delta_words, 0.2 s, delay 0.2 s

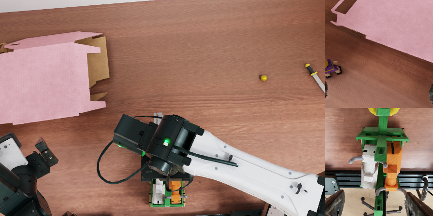R -2 705 94, -5 100 -7, 100 5 1, 60. L -355 747 148, -35 60 72, 88 -5 48, 96. Camera 909, -1 94 33, 100 1 0

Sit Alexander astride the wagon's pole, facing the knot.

R right 53 up 14 away 29 tipaway 3 ccw 6 tipleft 1 open 1 L left 24 up 3 near 6 tipnear 6 ccw 4 tipright 4
